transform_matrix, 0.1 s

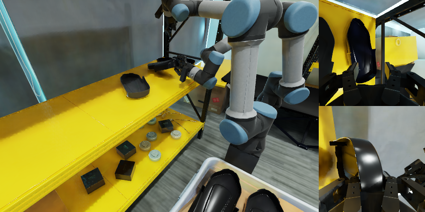R 554 154 894, 97 -12 21, -21 2 98, 26. L 655 39 1041, 26 -58 -77, 2 -80 60, 50. Camera -26 1004 1231, 53 -64 -55, -77 -64 0
right matrix: 0.120 -0.207 0.971 0.554 0.993 0.019 -0.118 0.154 0.006 0.978 0.208 0.894; gripper: 0.026
left matrix: 0.965 0.019 0.260 0.655 0.172 -0.797 -0.580 0.039 0.196 0.604 -0.772 1.041; gripper: 0.050

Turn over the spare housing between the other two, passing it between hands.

right matrix: 0.113 -0.218 0.969 0.554 0.994 0.025 -0.110 0.153 0.000 0.976 0.219 0.887; gripper: 0.067
left matrix: 0.966 0.018 0.259 0.655 0.170 -0.797 -0.579 0.039 0.196 0.603 -0.773 1.041
